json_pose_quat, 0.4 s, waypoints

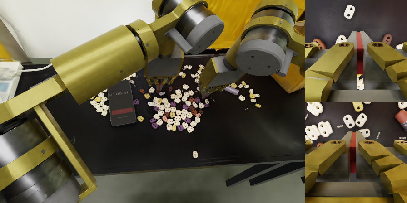R 554 -57 17, 23 3 -97, 16 -99 0, 0. L 582 88 22, 20 -1 -98, 1 -100 1, 0. Camera 207 141 559, 51 -5 -86, -5 -100 2
{"right": {"position": [0.554, -0.057, 0.017], "rotation": [0.008, -0.990, -0.080, -0.115], "gripper": 0.000}, "left": {"position": [0.582, 0.088, 0.022], "rotation": [0.005, 0.995, 0.005, 0.100], "gripper": 0.000}}

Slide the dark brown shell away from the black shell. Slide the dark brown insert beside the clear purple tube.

{"right": {"position": [0.555, -0.057, 0.019], "rotation": [0.007, -0.990, -0.077, -0.115]}, "left": {"position": [0.584, 0.090, 0.023], "rotation": [0.004, 0.995, 0.010, 0.099]}}
